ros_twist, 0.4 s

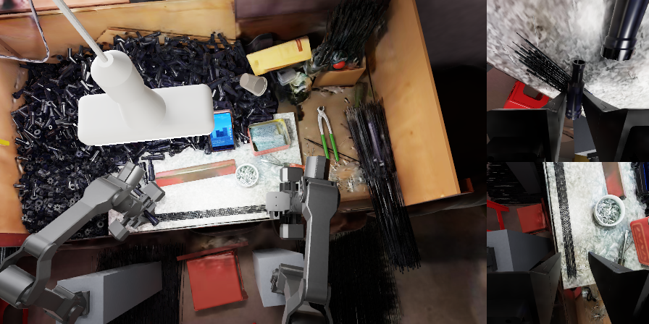R 219 -315 130, 10 31 -94, 99 -13 6, 34. L 231 85 21, -26 -24 -94, 69 -72 0, 17. Camera 133 -200 1006, 24 -3 -97, -11 -99 0

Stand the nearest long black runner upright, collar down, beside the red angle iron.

right_twist: {linear: {x: 0.000, y: 0.000, z: 0.000}, angular: {x: 0.00, y: 0.00, z: 0.00}}
right_gripper: {position: 0.036}
left_twist: {linear: {x: -0.004, y: -0.032, z: 0.113}, angular: {x: -0.05, y: -0.19, z: -0.20}}
left_gripper: {position: 0.011}
